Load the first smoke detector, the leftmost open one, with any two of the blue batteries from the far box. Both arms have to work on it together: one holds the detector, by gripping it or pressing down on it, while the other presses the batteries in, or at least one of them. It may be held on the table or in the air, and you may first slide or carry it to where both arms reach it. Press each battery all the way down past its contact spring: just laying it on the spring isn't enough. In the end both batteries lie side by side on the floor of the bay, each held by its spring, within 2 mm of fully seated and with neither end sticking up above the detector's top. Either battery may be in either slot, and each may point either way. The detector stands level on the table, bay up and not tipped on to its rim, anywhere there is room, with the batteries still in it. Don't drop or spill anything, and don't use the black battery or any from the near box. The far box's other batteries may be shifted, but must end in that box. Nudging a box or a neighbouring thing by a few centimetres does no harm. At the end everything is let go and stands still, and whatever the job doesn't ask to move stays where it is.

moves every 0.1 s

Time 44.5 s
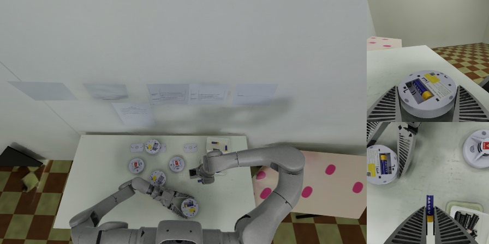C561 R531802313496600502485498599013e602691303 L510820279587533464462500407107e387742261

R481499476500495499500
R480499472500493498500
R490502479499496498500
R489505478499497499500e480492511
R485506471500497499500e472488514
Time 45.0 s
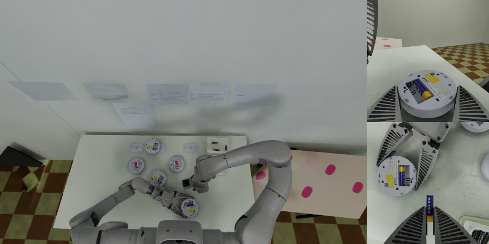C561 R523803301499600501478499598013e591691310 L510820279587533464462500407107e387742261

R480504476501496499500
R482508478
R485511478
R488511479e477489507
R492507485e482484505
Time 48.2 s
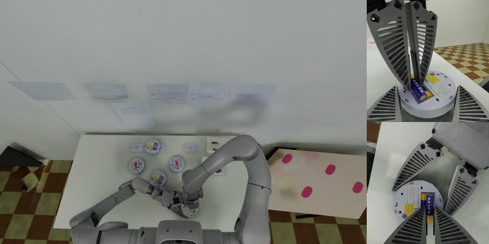C561 R512815285500600501476499597013e570691318 L510820279587533464462500407107e387742261

R498501502
R498501501
hold
hold
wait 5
R500500501500501501514
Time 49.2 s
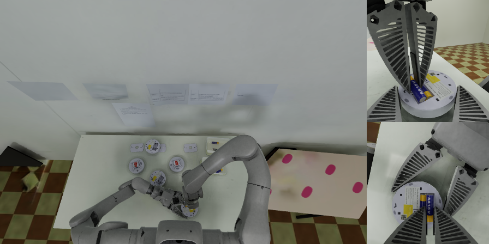C561 R512815285499600501476498597014e570691318 L510820279587533464462500407107e387742261

R500500500500501501508
hold
R500500503
R500500503
R500500503
R499498502
R499497502
R498494502
R498491501
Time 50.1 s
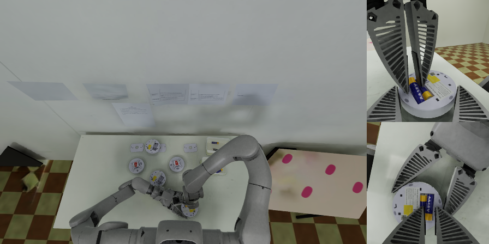C561 R511815286499600501477498597019e570691317 L510820279587533464462500407107e387742261

R498491500
R499492500
R500495500
R501497499
R501497499
R501497499
R501497499
R501497499
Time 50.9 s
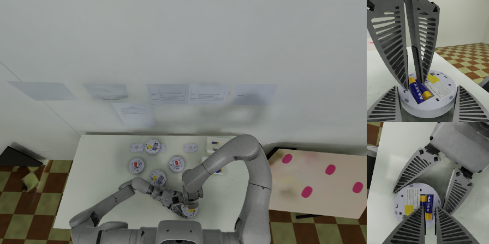C561 R511813285498600502477498597019e570689318 L510820279587533464462500407107e387742261

R501497500
hold
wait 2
R501500500500499500495
R501501499500499500495
R500503501500500500492
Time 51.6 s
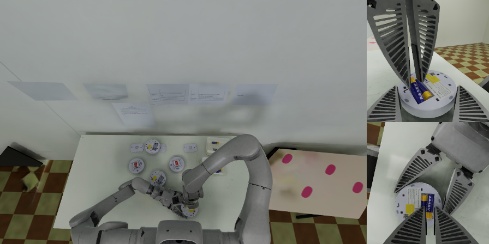C561 R511812285498600501476498597014e570689318 L510820279587533464462500407107e387742261

R500505501500500500493
R500506501500500500495
R501506499500500500495
R501507499500500500495
R500507500
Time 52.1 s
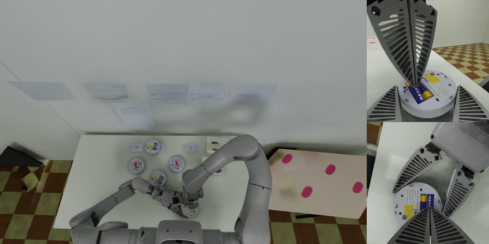C561 R511814285498600502476498597000e570690318 L510820279587533464462500407107e387742261

R500507500
R500506500
R499506500500500500506
R499506500
R499506500
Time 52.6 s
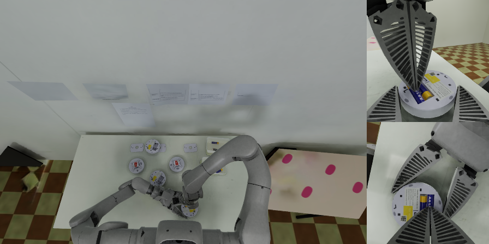C561 R511816286499600502476498597000e570692318 L510820279587533464462500407107e387742261

R499505500
R499505500
R499505500
R500500500
hold
hold
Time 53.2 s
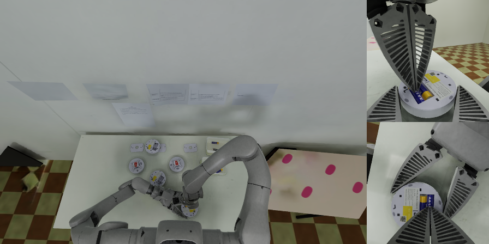C561 R511816286499600502476498597000e570692318 L510820279587533464462500407107e387742261

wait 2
R500489500
R500477500
R499482501
R501494503
R502499501
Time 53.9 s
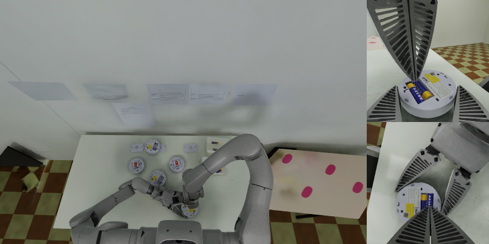C561 R511811285498600502476498597000e571687317 L510820279587533464462500407107e387742261

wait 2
R502497500500500499540 L500500500500500500514
R503496499500500499540 L500500500500500500514
R505492499500500500540 L498498501500500500510
R508489498500499500537 L495496502
R511484497500500500526 L489490504
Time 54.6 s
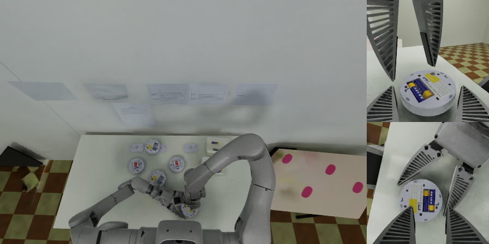C561 R514807284498600501476498597065e573684317 L508819280587533465463499407119e386741261

R513481496500500500510 L484485505
R515479496 L481475506e485474505
R516478496 L480467506e482468504
R511483498 L483472508
R507490500 L488482504
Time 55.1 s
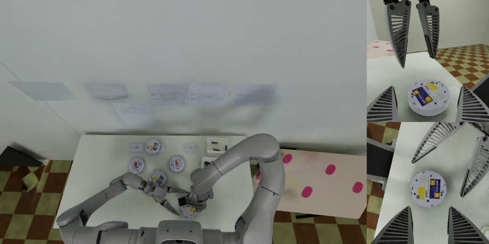C561 R520798282498600501476498597070e580677314 L501806283588533465463500407119e380730262

R505494499 L492487501
R504495499 L494489501
R503496499 L495491501
R502497499 L496493500
R502498500e497493500 L497497500
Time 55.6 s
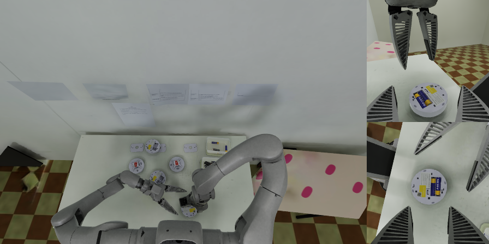C561 R521797282498600501476498597070e582676313 L498802283588533465462500407119e378725262

R502498500e497493500 L498497500
R500498501 L498495501
R500499500 L497494501
R500499499 L497495500
R500498500 L498496500
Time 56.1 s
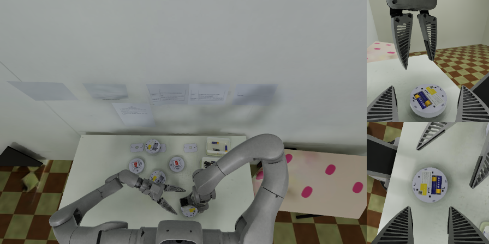C561 R522795282499600501475498597070e582673312 L497800284587533465462500407119e377723262

L499497500
hold
hold
hold
hold
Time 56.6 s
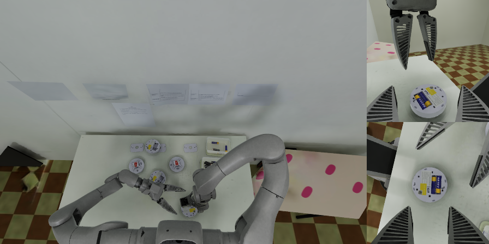C561 R522795282499600501476498597070e582673312 L497799284587533465462500407119e377723262

hold
hold
hold
hold
hold
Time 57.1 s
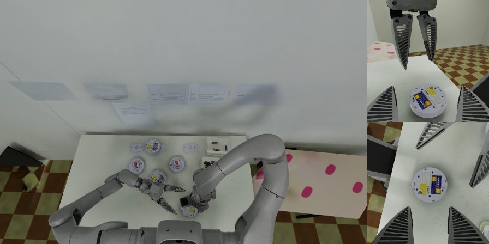C561 R522795282499600501476498597070e582673312 L497799284587533464462500407119e377723262

hold
hold
hold
hold
hold
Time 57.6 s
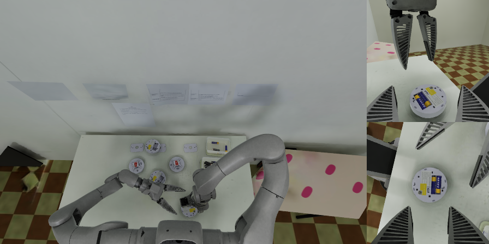C561 R522795282499600501476498597070e582673312 L497799284587533464462500407119e377723262

done
